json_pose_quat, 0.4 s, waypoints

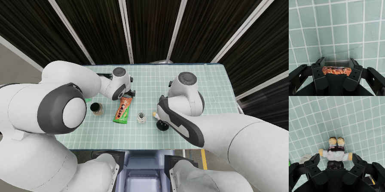R 384 -134 163, 0 0 -100, -19 -98 0, 85. L 484 168 20, -1 1 -100, -5 -100 0, 65. Camera 142 10 876, 38 3 -93, 7 -100 0
{"right": {"position": [0.384, -0.134, 0.163], "rotation": [0.000, 0.995, -0.096, 0.000], "gripper": 0.085}, "left": {"position": [0.484, 0.168, 0.020], "rotation": [0.003, -1.000, 0.023, 0.005], "gripper": 0.065}}

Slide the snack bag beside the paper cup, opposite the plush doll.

{"right": {"rotation": [0.000, 0.995, -0.097, -0.001]}, "left": {"position": [0.446, 0.178, 0.023], "rotation": [-0.002, -1.000, -0.028, 0.002]}}
